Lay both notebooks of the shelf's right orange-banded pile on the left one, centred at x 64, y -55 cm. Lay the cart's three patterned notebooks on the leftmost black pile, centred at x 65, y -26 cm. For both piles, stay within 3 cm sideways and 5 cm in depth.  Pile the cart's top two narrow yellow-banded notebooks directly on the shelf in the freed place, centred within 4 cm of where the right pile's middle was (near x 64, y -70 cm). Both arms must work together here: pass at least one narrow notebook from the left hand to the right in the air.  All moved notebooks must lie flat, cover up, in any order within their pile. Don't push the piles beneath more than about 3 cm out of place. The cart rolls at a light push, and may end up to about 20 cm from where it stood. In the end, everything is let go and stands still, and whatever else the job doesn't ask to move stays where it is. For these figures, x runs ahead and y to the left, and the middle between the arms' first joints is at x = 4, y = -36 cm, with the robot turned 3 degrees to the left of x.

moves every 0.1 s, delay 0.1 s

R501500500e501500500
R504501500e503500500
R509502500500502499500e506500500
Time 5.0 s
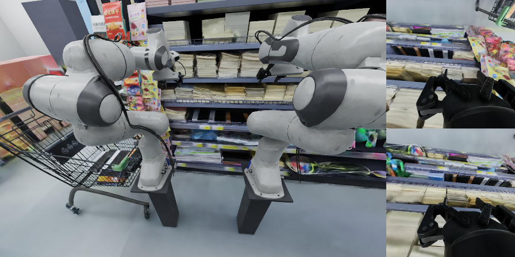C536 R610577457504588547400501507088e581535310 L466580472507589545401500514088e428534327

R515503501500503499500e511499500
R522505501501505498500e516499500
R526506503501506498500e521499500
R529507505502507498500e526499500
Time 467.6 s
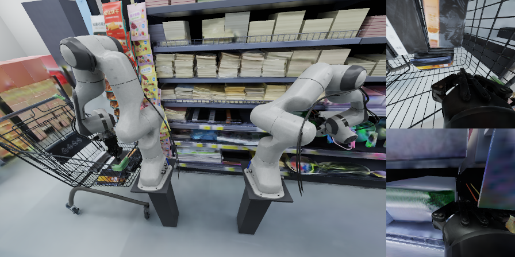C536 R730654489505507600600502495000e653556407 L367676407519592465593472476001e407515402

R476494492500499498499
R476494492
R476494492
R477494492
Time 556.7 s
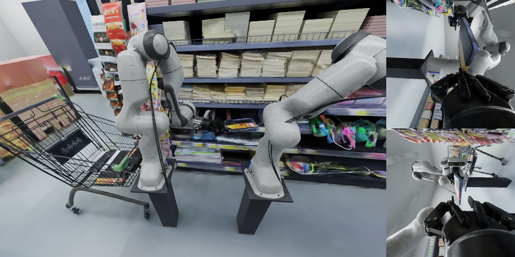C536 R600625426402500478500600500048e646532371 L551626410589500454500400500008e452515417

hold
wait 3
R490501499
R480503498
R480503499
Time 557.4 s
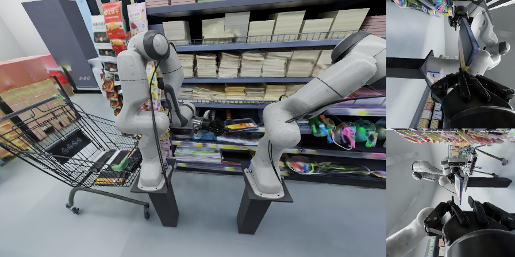C536 R598625426402499478499600499048e646532371 L550626410589500454500400500008e452515418

R477504498501500499493
R478503498501500498493
R479502498501500498495
R482502498
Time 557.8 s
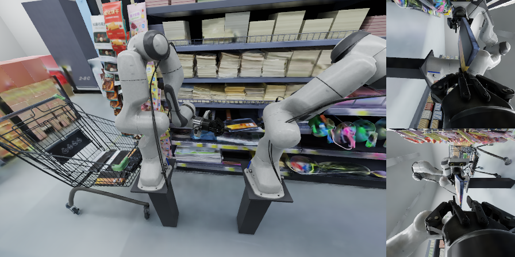C536 R591626426402497479498600499040e645531372 L550626410589500454500400500008e452515418

R485502498502500497490e487488507
R487501498502500497490e487488507
R488501498502499497490
R490501499501499497500
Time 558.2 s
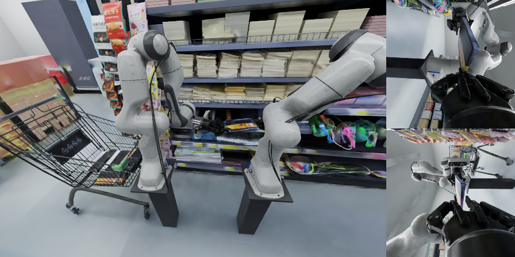C536 R588626425402497479498600499030e644530373 L550626410589500454500400500008e452515418

R490501499501499497489
R490502499501499498489
R491502499502500498489
R493500499502500498476e492493504
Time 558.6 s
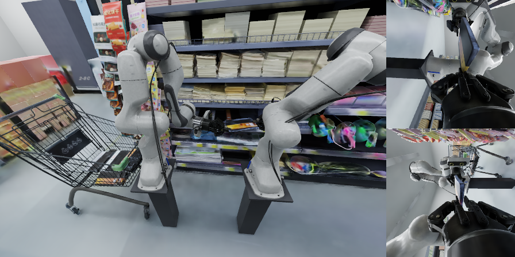C536 R586626425402498479499600499019e643529373 L551626410589500454500400500008e452515418

R494499499502499499480
R496500500501499498480
R496499500501499499488
R496499500501499499490
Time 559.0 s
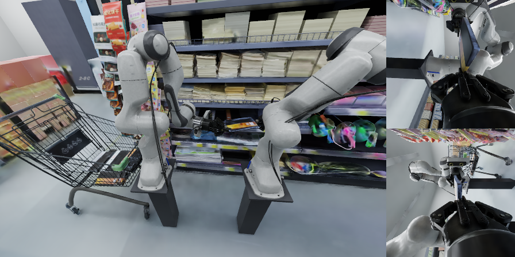C536 R586627424402499479499600499010e642528374 L551626410589499454499400500008e452515418

R497499500501499499490
R497499500501499499490
R497499500
R497499500
R498499500
